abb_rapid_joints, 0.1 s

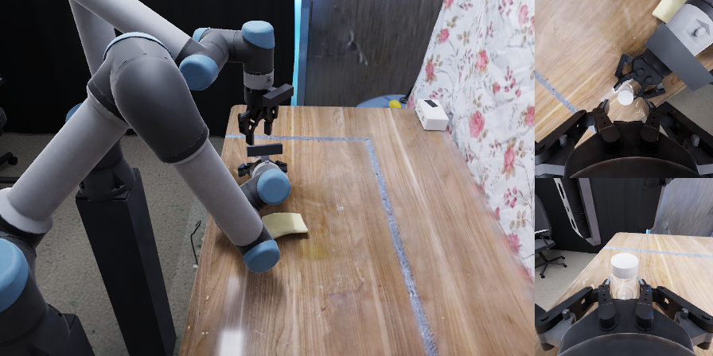R joints -157 -42 109 -183 -28 -61, 424 316 27, -16 89 -42, 98 18 0, 42. L joints -189 -93 126 -123 -90 30, 424 315 127, 0 0 -100, -64 -77 0, 62. Camera 469 -711 772, -2 79 -61, 100 2 0
T_ROB_R: MoveAbsJ [-156.8,-41.8,108.6,-182.6,-28.0,-61.2], vmax, fine, tool0;
T_ROB_R: g_MoveTo 42.5;
T_ROB_L: MoveAbsJ [-189.5,-92.6,125.8,-123.1,-89.9,30.4], vmax, fine, tool0;
T_ROB_L: g_MoveTo 62.1;

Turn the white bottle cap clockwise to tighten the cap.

T_ROB_R: MoveAbsJ [-156.9,-42.8,108.8,-181.6,-28.2,-61.4], vmax, fine, tool0;
T_ROB_R: g_MoveTo 2.3;
T_ROB_L: g_MoveTo 62.0;
